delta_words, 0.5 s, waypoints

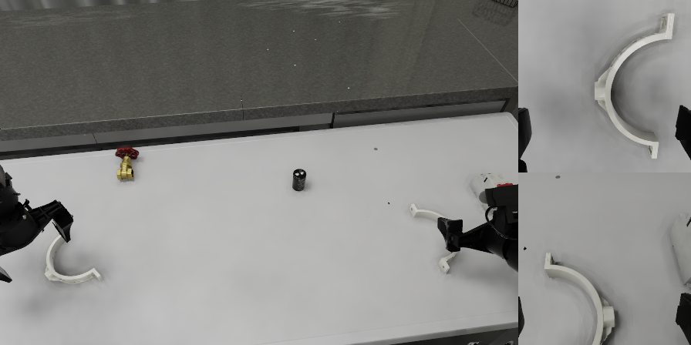R 375 634 420, -12 61 78, 99 1 14, 100. L -387 622 352, -6 100 5, 69 1 72, 100. Camera 709, -1 76 65, 100 1 0

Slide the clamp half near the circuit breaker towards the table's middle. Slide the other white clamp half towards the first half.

R left 2 down 49 away 23 tipnear 5 ccw 4 tipright 1 close 50 L left 2 down 59 away 1 tipnear 6 tipright 6 close 49
